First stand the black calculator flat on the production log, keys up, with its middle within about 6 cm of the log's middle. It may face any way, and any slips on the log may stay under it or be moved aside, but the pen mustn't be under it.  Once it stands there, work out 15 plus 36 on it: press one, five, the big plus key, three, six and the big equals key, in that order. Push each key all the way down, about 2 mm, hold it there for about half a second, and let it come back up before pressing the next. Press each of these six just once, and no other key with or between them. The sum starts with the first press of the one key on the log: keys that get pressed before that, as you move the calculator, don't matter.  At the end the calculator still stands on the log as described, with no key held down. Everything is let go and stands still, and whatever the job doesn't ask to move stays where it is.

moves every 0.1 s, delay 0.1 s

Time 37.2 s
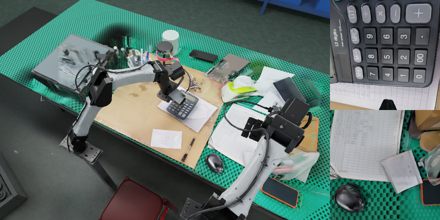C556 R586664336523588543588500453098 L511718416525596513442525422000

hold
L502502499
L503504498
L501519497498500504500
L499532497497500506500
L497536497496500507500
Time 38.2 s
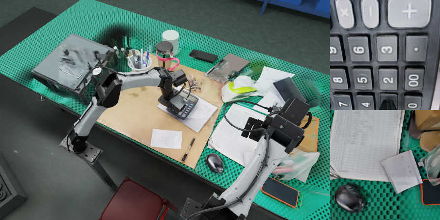C556 R586664336523588543588500453098 L510731415516598508440516421000

L491541495496500509500
L491541495496499509500
L491541494496499508500
L494525496498499505500
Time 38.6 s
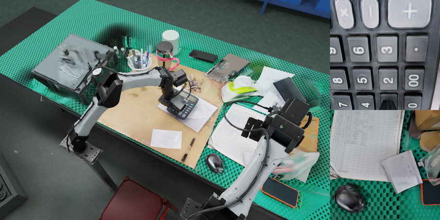C556 R586664336523588543588500453098 L510731415515599507440515421000

L496509497500500501500
L499488499502500497500
L502466500504499492500
L506467499504499493500
L510468499504500494500
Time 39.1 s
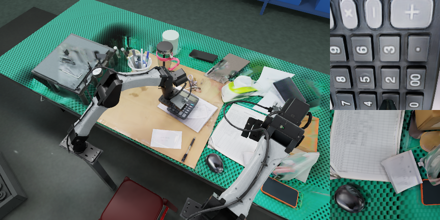C556 R586664336523588543588500453098 L511729416517598508440517422000

L512475499503499495500
L513480498502499496500
L511487497502499497500
L511494497
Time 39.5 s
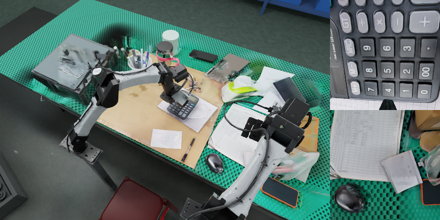C556 R586664336523588543588500453098 L514722416522597511441522422000

L510499496
L509501496
L506500497
L503500498
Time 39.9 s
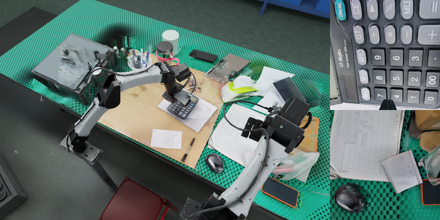C556 R586664336523588543588500453098 L517721416523597511441523422000

L501500498
L501500498
L501500497
L501500498
L501500498
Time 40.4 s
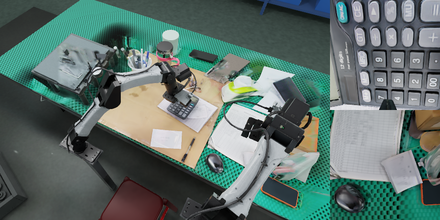C556 R586664336523588543588500453098 L517721416523597511442523422000

hold
hold
hold
hold
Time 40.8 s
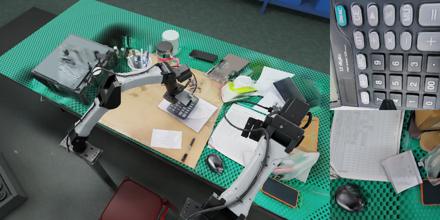C556 R586664336523588543588500453098 L518721415523597511442523422000

hold
hold
hold
L502498500
L504496500
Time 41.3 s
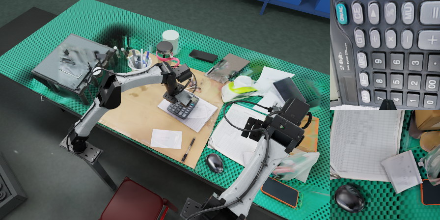C556 R586664336523588543588500453098 L518721415523597512442523422000

L503512500499500502500
L500529499497500505500
L498528499497500505500
L497533498497500506500
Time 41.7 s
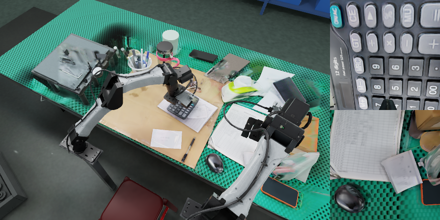C556 R586664336523588543588500453098 L518725415520597510441520421000

L496533498497500506500
L496531498497500506500
L494534497496500507500
L492543496495500508500
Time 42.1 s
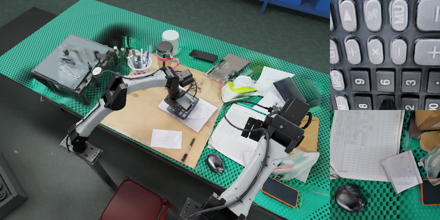C556 R586664336523588543588500453098 L517730415516598509441517421000

L492543496496500508500
L491543496496500508500
L495525497497500504500
L498507499499500501500
L501486500501500496500
L503465501503500492500
L507465491503500492500
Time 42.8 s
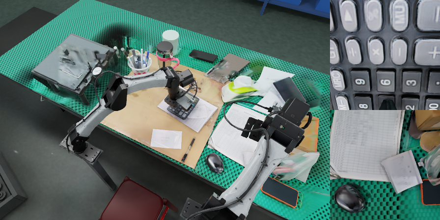C556 R586664336523588543588500453098 L518730415517598509441517421000

L508468482502500494500
L509475477501500495500
L506484481501500497500
L503485486
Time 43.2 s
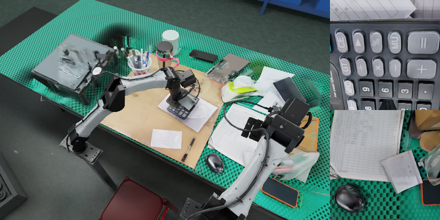C556 R586664336523588543588500453098 L521725410521597510441521422000

L501485490501499497500
L501485491501499497500
L501484491
L501483491501499497500
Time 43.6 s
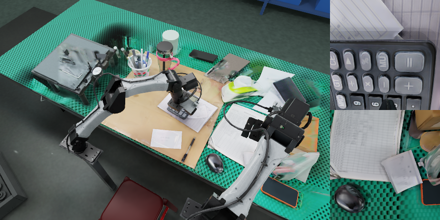C556 R586664336523588543588500453098 L523725406521597510441521422000

L501483491501499497500
L501483491501499497500
L500483494501499497500
L499483497501500497500
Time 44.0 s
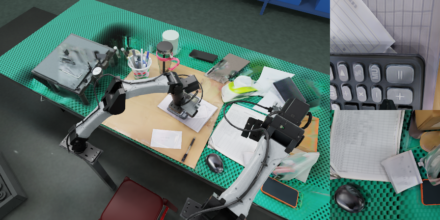C556 R586664336523588543588500453098 L524725403521597510441521422000

L498483500501500497500
L498483500501500497500
L498483500501500497500
L497483500501500497500
L498485500
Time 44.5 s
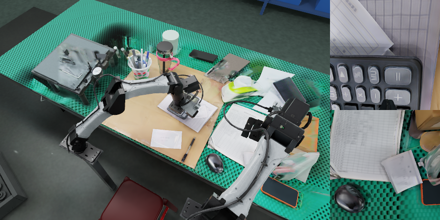C556 R586664336523588543588500453098 L524724403522597510441521422000

L499491501
hold
L499503501
L499503501
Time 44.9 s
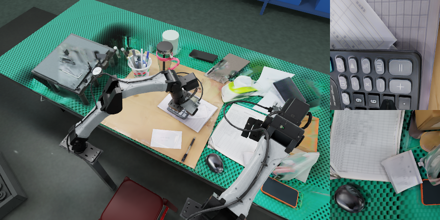C556 R586664336523588543588500453098 L524720403524597511442523422000

L499502501
L499502501
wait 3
L499515500499500503500
L497529501498500506500
L495543500497500509500
L492557498495500512500
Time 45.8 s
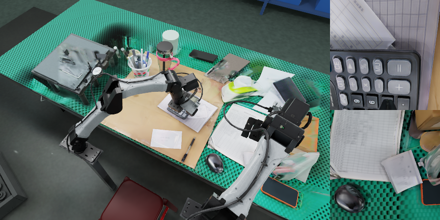C556 R586664336523588543588500453098 L524721403523597511442522422000

L492555498496500512500
L492549498496500511500
L492543498497500509500
L493541498497500509500
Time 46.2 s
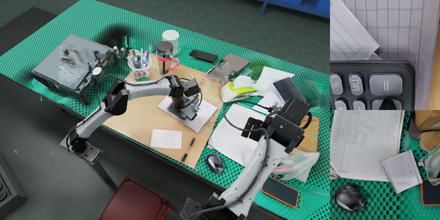C556 R586664336523588543588500453098 L523731402516598508440517421000

L492540498497500509500
L496522499498500505500
L499504500499500501500
L502483501501500496500
L504462503503500492500
L502463507503500492500
L500470511502500494500
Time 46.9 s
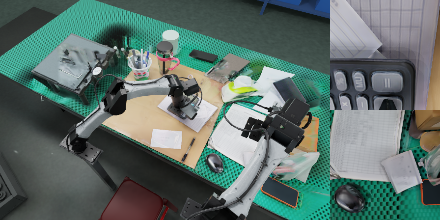C556 R586664336523588543588500453098 L523727402519598509441519422000

L496487512
L494498512
L494499510
L495499508
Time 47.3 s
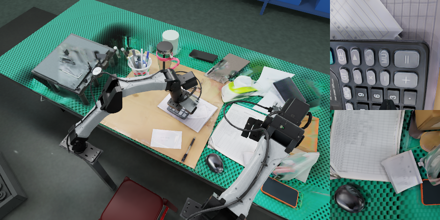C556 R586664336523588543588500453098 L523721406523597512442523422000

L494499508
L495499506
L496499504
L498498501
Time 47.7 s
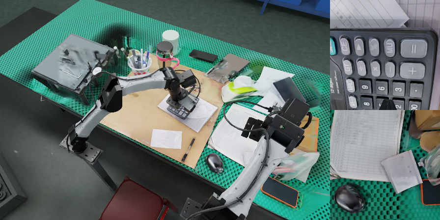C556 R586664336523588543588500453098 L521721408523597512442523422000

L498498500
L499498499
L499498499
L499498499
L499498499
